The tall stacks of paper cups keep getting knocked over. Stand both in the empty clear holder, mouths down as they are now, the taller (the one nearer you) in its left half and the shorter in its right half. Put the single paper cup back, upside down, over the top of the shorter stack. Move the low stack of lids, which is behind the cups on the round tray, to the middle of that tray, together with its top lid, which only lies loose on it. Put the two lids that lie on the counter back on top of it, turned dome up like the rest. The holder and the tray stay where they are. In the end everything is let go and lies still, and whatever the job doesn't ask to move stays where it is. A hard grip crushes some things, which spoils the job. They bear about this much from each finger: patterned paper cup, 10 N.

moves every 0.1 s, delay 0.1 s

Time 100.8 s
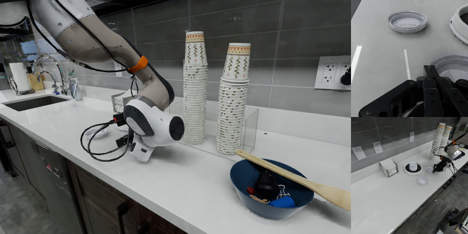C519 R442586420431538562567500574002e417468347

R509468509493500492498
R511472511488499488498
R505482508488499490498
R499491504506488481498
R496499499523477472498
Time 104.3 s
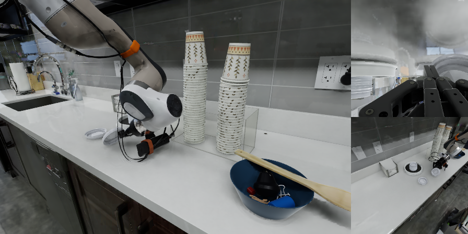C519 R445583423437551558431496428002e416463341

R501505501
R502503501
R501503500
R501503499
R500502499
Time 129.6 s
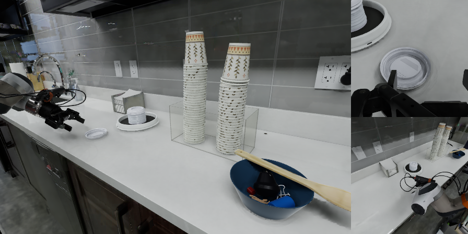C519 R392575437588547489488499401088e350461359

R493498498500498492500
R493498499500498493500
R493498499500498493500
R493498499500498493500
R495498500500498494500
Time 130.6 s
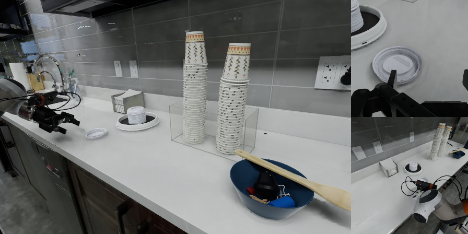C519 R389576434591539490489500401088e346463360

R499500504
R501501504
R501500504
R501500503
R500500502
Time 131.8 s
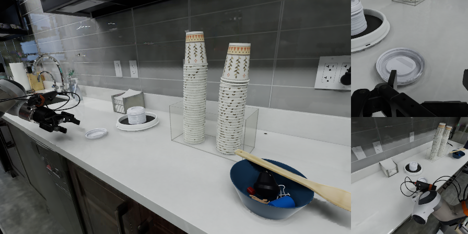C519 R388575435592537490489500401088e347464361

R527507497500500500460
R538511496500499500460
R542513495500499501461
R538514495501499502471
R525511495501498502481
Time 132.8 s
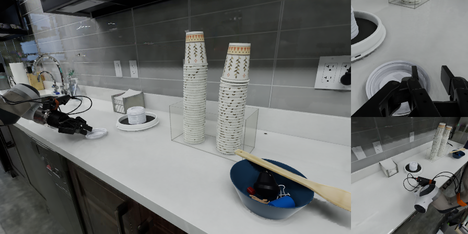C519 R404580433593536488488499401035e351465364

R509514499502498502500
R507514499502498502500
R507514499502498502500
R506513499502498502500
R505510499502499502500
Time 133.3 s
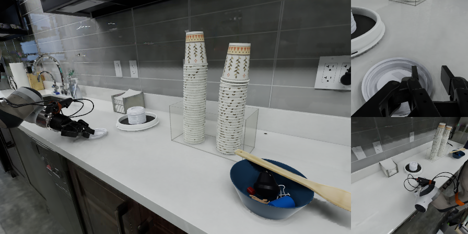C519 R406584433593535489489498401035e351467366

R505507499502499503500
R504505500502499503500
R503504501503499503500
R503504500502499502500
R503504500502498502500
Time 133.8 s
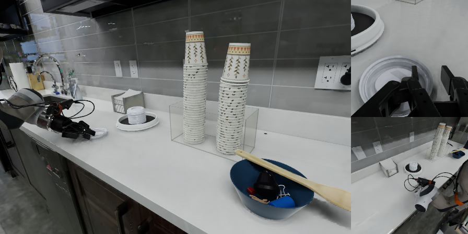C519 R406585433593536489488498401035e351468366

R503503499
R502501498
R500499498
R498498498
R498497499
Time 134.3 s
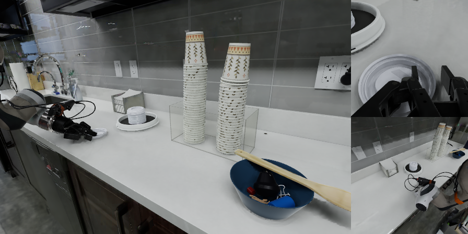C519 R407587433592537490490500401035e351468366

R498496499
R499496499
R500497499
hold
hold
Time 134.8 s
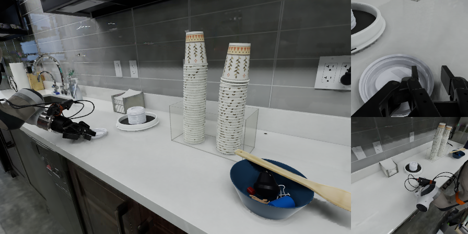C519 R407586433592537491490500400035e351467365

hold
hold
hold
R500501501500500500465
R500501501500500500465
R500501501500500500468
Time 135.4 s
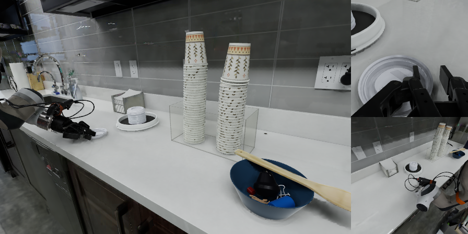C519 R407586433592537491490500400027e351467365

R500501501500500500479
R500501501500500500489
hold
hold
hold
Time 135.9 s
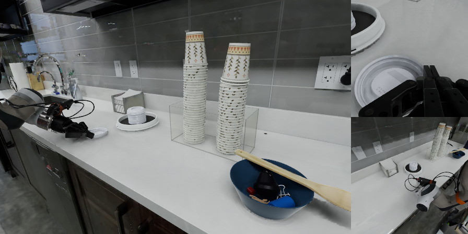C519 R407586433592537491490500400002e351466365

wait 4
R501489502
R501478503500501501498
R506473516501501505498
R511471528500501509498
R512476527500501510498
R513484528499502511498
R511492525499502511498
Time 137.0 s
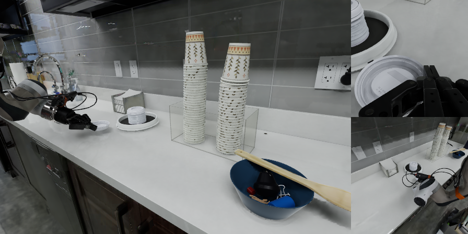C519 R409578440590543493491502400002e354463363

R507497521498502510498
R503499514518512506498
R499500507536523501498
R497501502552533498498
R496502499559537496498
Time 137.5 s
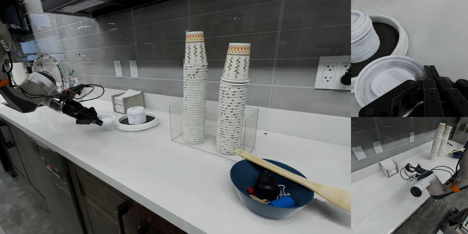C519 R413577447586551492478522405002e358463363

R495502499562539495498
R496502498563540495498
R496503497563540494498
R497504497563540494498
R497505496563541494498
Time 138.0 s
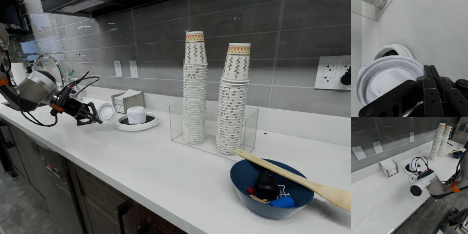C519 R413576448585551492449580468002e356463363

R497505496564541494498e491504501
R497505496564540494498e491504501
R498505496564540494498
R498504497564540494498
R498504496564540494498
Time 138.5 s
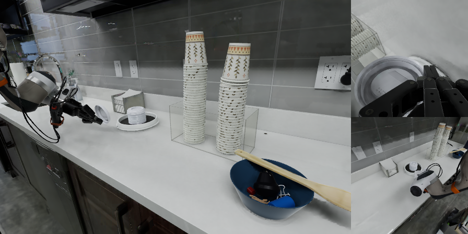C519 R412576448585551492463571560002e353463362

R497504496563541494498
R497504496563541494498
R497510496544529496498
R497514497525517497498
R498518497510508499498
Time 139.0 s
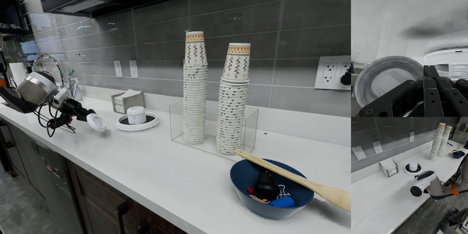C519 R412577448585552492504509600002e349464362

R499515497504505499498
R499513497501503500499
R498511498
R498511499
R498512499
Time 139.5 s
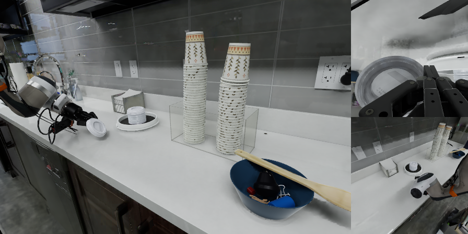C519 R412581447585551492508503600002e348466364

R498513500
R498511500
R499508500
R499505501
R498503501
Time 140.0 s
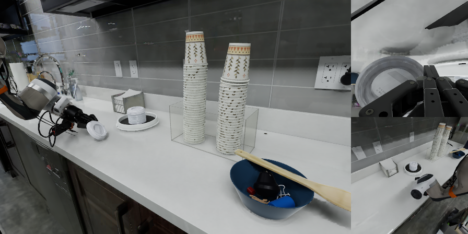C519 R412584447585551492508503600002e347468365

R498503501
R498503501
R499502502
R499502502
R499502501
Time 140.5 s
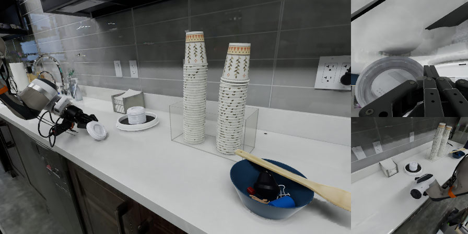C519 R412584447585552491509502600002e347468365

hold
hold
hold
hold
R500499498
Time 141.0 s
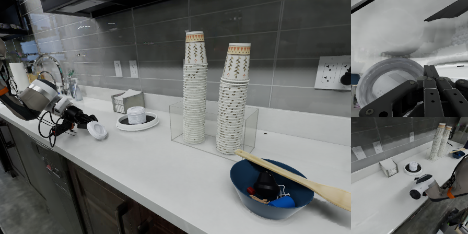C519 R412585447585552491509503600002e346469366

R500499498
R500499498
R489498499500501501540
R477496500501501503540
R471484501501500510540
R469471502502500516540
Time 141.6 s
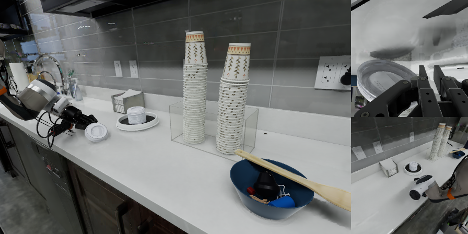C519 R409586447584553490510503599020e347468365

R484466495503500522540
R500465487504501527540
R516474476505501531540
R525484468506502532535
R527491463507502532525
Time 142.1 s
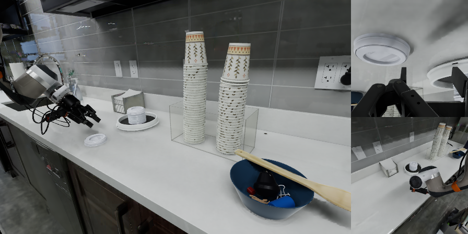C519 R407578447568572489512503599067e354459358

R523494462507502532515
R519494462507501531506
R517493464508501530500
R508492473507500522500
R506491477507500519500
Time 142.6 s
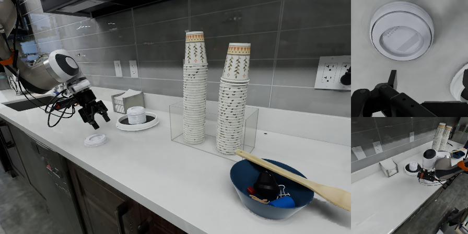C519 R420578436537592491517503599088e370450348

R503492480506500518500
R503493482506500517500
R504493484505500514500
R504493486505500511500
R502493488505500509500
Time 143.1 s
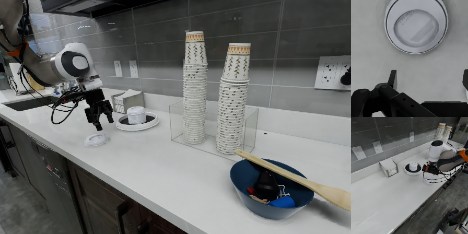C519 R424578430518598494519503598088e376447343

R501493489505499508500
R501492489505500508500
R502492489504500507500
R502492489504500507500
R500492490504500506500
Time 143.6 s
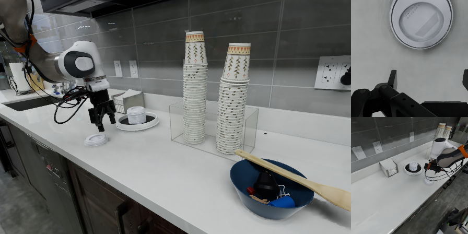C519 R427578428508600496519502598088e378447342

R498492491503500504500
R496492492502500503500
R494492493
R494492493
R494492493
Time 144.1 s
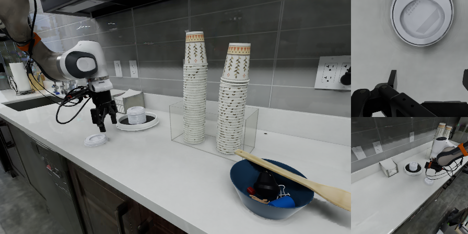C519 R428578427505600498519502598088e379447341

R496492493
R497493494
R499496496
R500499497
R501501499
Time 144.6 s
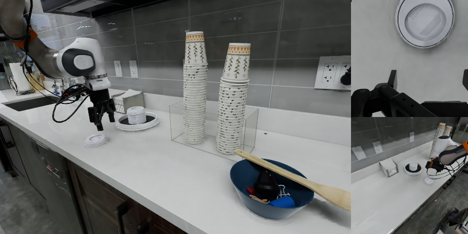C519 R426575426503600500520500598088e379445337

R502502500
R502502501
R503502501
R502502501
R502502501
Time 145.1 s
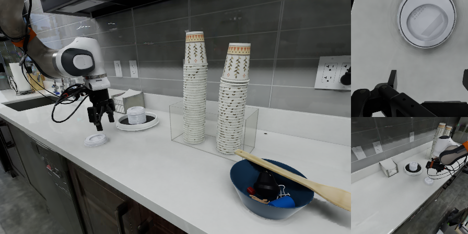C519 R426575425503600499519500598088e379445337

R502502502
R502502502
R502502502
R502502502
R502501502
R502500503
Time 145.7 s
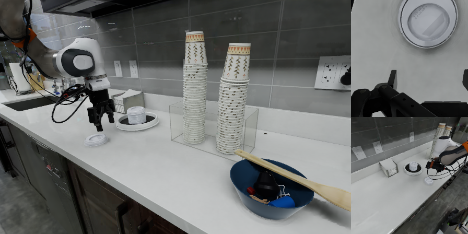C519 R426576425503600499519501598088e379445337

R502499503
R501499502
hold
hold
hold
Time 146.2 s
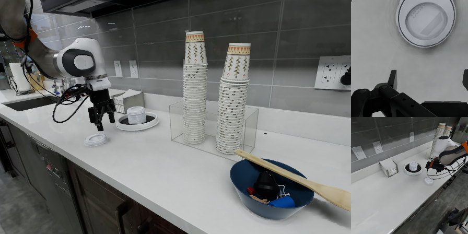C519 R427576425503600499519501598088e379445338

hold
R496514500
R493528501
R489541503
R486547505
R488539505
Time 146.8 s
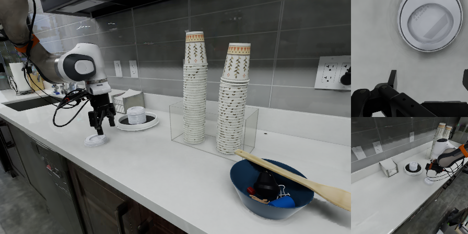C519 R426581425504600497519503598088e379447341

R490532504
R493524503504500500500
R493518504504500500500
R493516503504500500500
R488511503504499501500
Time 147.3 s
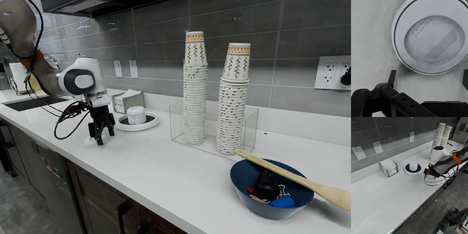C519 R423592426505600496520503598088e378451349

R485507503503500501500
R486505502503500501500
R485504501503500501500
R484504500
R483504500
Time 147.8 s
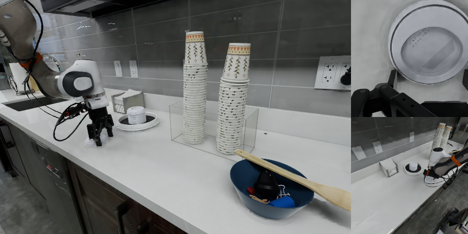C519 R421594428505600497519502598088e378452350

R484504499
R485505498
R485507498
R487507497
R488507496
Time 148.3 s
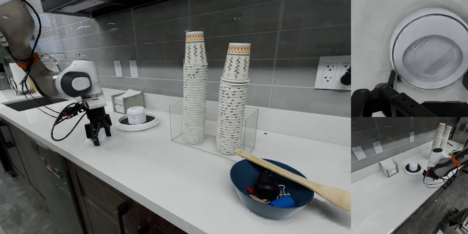C519 R418594429505600497519502598088e377452351

R490506495
R490506495
R490506495
R490506495
R490506495
R490506495
R490506495
R490506495
R490506495
R491506494
R491506494
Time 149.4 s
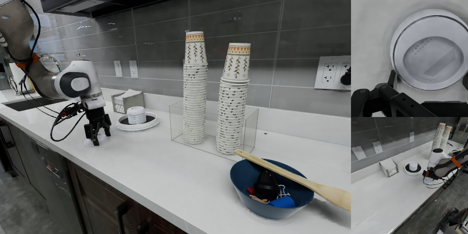C519 R417594429505600498519501598088e377452350

R491506494
R491506494
R491506494501500501495
R491506494501500501495
R491506494501500501495
R491506494
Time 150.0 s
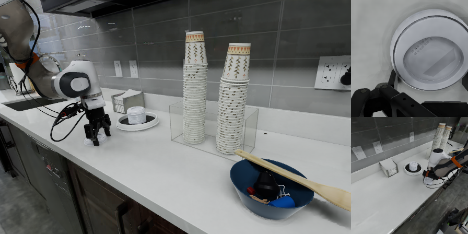C519 R417594429505600499519500598086e377452350

R492506493
R492507493
R492507493
R492507493
R492507493
R492507493
R494496494
R496484496
R498473497500500500500
R500462498
R501465498
R501472497
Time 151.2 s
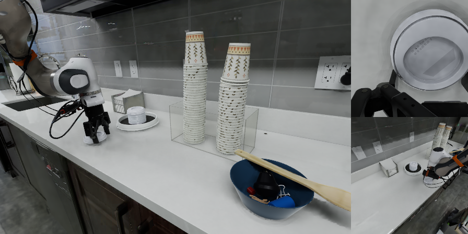C519 R417590430505600499519500598085e377450348

R501482496
R501489495
R501492495
R501492495
R500492496
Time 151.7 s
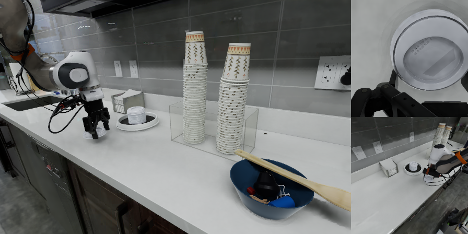C519 R417586430505600499519500598085e377449345

R499493497
R499495498
R499498498
R499501498
R499502498
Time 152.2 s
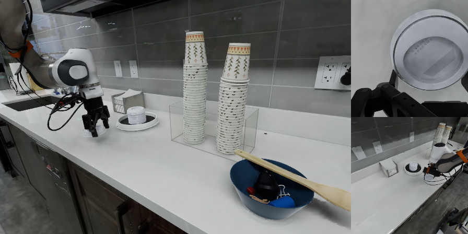C519 R417584429505600499519500598085e377448344

R500502499
hold
hold
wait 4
R509493512500505500500
R517486522499511501500
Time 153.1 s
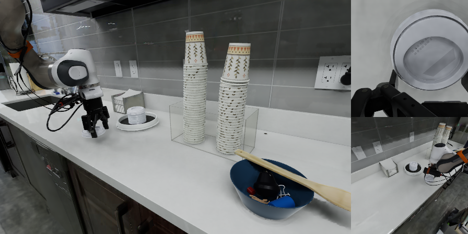C519 R417584429505600498519501598085e377448344

R518485525499511501500
R522483531498513502500
R524485535498515502500
R527487539497517503500
R529488542497518503500
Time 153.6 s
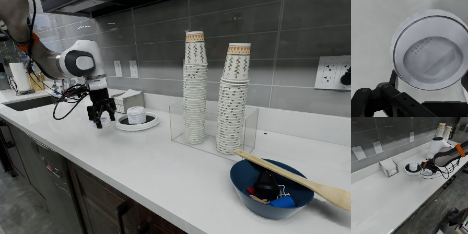C519 R424576436504600499533500594085e378449345

R530490545498518503500
R529491545498518502500
R529494546498518502500
R529496547499518501500
R529498547499518501500
